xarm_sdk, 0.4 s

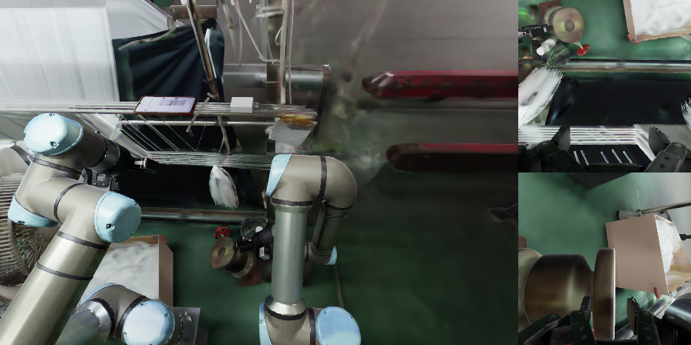R 350 70 253, -8 79 -61, -1 61 79, 43. L 367 315 799, 48 2 -88, 1 100 3, 88. Camera -83 -64 1341, 63 4 -77, 3 -100 -2
right.set_servo_cartesian([349.7, 69.5, 253.0, 127.3, -2.1, -175.9])
right.set_gripper_position(422)
left.set_servo_cartesian([367.3, 315.3, 798.6, 178.4, 28.7, 178.7])
left.set_gripper_position(850)

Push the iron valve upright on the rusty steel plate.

right.set_servo_cartesian([332.2, 80.0, 264.6, 137.1, 4.5, -189.3])
right.set_gripper_position(423)
